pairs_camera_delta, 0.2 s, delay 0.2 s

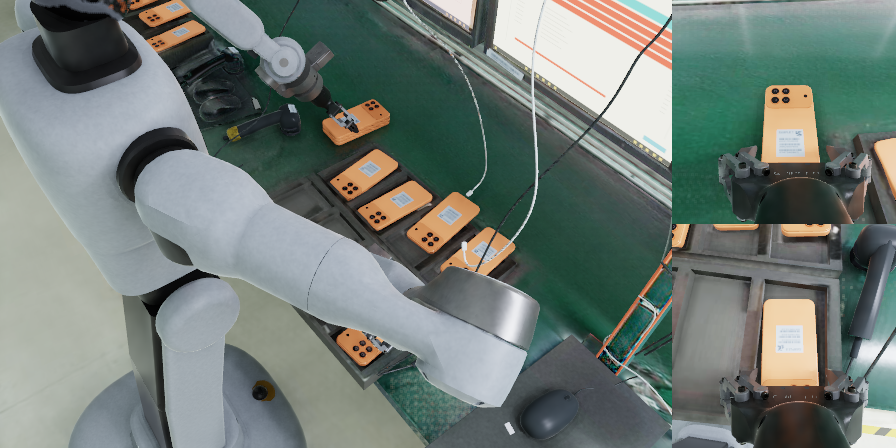R 65 209 1182, 22 46 86, 68 56 -47, 91. L 28 -257 1562, 49 29 82, 54 64 -54, 93. Camera 1063, 0 -64 -77

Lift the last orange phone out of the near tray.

R: position x=-1 y=+0 z=+2 rotation rx=+0.0 ry=+0.0 rz=-0.1 grip=-55 | L: position x=-2 y=+1 z=+1 grip=+1
